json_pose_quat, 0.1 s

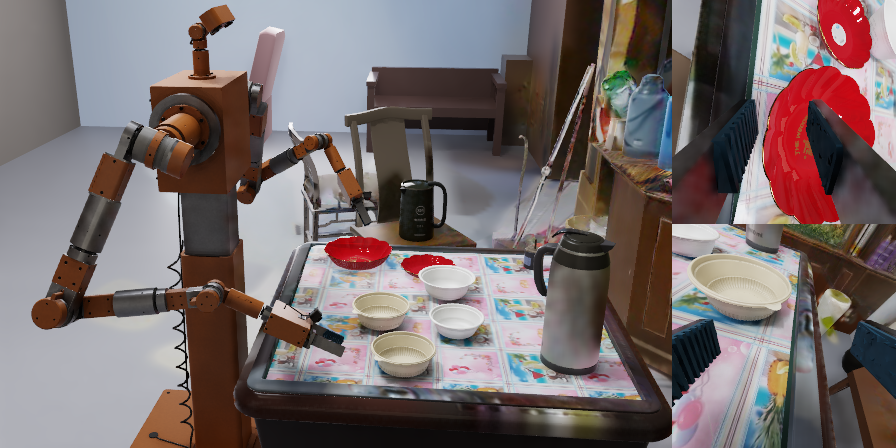R 376 -391 86, 92 0 -40, 12 -95 28, 88. L 389 376 98, 49 -38 -78, 8 -87 48, 32. Camera 518 -1777 871, -10 93 -34, 99 10 0
{"right": {"position": [0.376, -0.391, 0.086], "rotation": [0.086, 0.826, 0.126, 0.543], "gripper": 0.088}, "left": {"position": [0.389, 0.376, 0.098], "rotation": [0.228, 0.939, 0.103, 0.236], "gripper": 0.032}}

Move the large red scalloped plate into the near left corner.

{"right": {"position": [0.376, -0.392, 0.084]}, "left": {"position": [0.373, 0.381, 0.101], "rotation": [0.256, 0.952, 0.092, 0.141], "gripper": 0.030}}
